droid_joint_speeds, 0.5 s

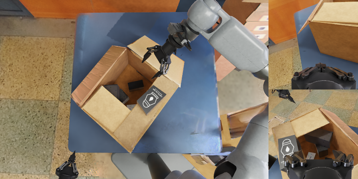R joints 50 17 -72 81 45 -31 -87, 482 -294 404, 7 66 -75, 95 -27 -15, 89. L joints 29 -9 7 -123 -46 42 26, 444 199 278, 50 -48 -72, -82 -52 -21, 0. Camera 357 -101 1138, 13 -12 -98, -68 -74 0

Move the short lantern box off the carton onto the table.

[0.79, 0.18, -0.64, 0.54, -0.22, -0.14, 0.00, 0.00, -1.82, -0.44, 1.48, 0.45, 0.35, -0.04, 0.94, 1.00]
